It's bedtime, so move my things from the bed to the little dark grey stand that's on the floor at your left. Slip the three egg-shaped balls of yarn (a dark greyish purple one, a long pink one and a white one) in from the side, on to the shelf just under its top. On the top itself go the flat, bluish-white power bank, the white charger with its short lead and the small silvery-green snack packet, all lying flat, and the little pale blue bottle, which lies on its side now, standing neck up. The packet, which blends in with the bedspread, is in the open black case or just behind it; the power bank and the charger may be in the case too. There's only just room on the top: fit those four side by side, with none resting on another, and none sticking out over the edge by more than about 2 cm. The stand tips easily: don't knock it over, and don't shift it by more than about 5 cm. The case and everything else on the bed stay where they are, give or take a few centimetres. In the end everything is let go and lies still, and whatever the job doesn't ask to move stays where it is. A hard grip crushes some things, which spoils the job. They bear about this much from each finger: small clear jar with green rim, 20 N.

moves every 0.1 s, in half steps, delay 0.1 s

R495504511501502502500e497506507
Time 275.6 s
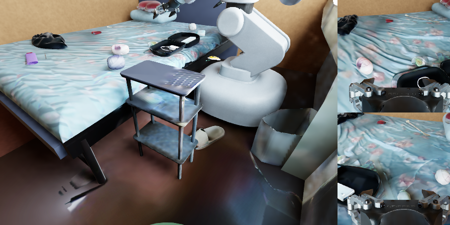C538 R586544643426561526533500594104e699503553 L489543517448556565579502561104e614507436

R486518539500508507500e491524526
R470538576501514512500e481546550
R457560610500520514500e469562575
R444576631500524514500e457570593
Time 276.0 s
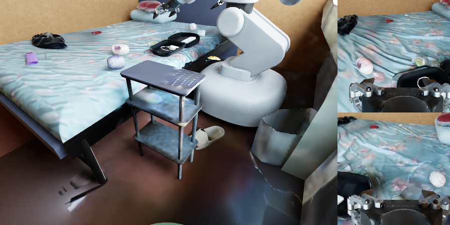C538 R582549654424557533540501592104e697509560 L489543517448556565579502561104e614507436

R443590643501528512500e447570607
R445594649500530507500e442562613
R455594650501530502500e437550613
R465584643503528498500e438536608
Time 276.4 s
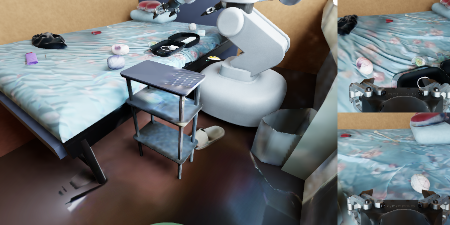C538 R571565683429551549558503581104e687521580 L489543517448556565579502561104e614507436

R479570626502524496500e445524593
R492550598504520495500e458514570
R499530562502514496500e473506543
R499516523e488502518
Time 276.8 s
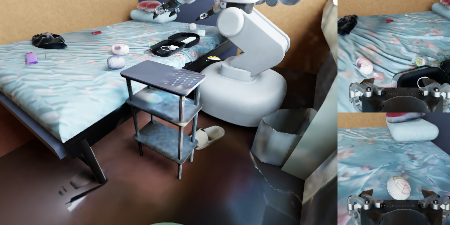C538 R567577706439551561570500571104e677526596 L489543517448556565579502561104e614507436

R500504507
hold
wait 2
R491516508
R485532517502498499500
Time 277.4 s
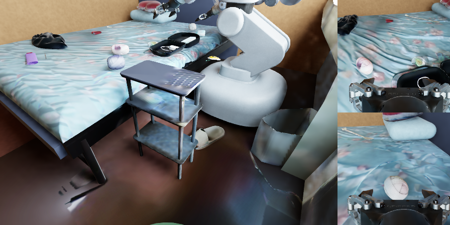C538 R567578708440551562571499570104e675526599 L489543517448556565579502561104e614507436

R476550526
R474556530
R481538522
R482530520497498499500
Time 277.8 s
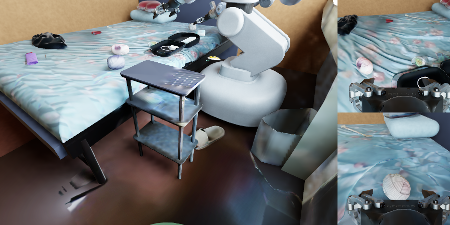C538 R562586713440551562571499571104e669528603 L489543517448556565579502561104e614507436

R479526522
R480524524
R484522519
R490514510
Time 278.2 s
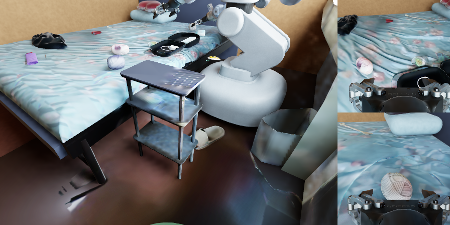C538 R558591717439551561570499571104e664529607 L489543517448556565579502561104e614507436

R490510507
R490508507
R488508508
R490508507
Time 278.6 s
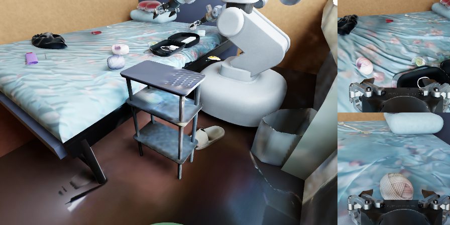C538 R556593719439551561570499571104e661530609 L489543517448556565579502561104e614507436

R492508506
R492508506
R492508506
R494506502
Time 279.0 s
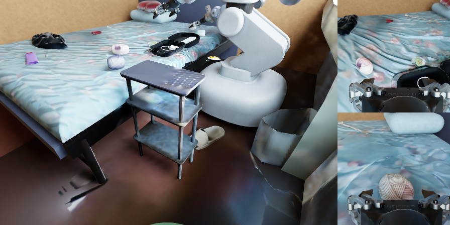C538 R555594721439551561570499571104e658530610 L489543517448556565579502561104e614507436

R497504499
R498502497
hold
hold
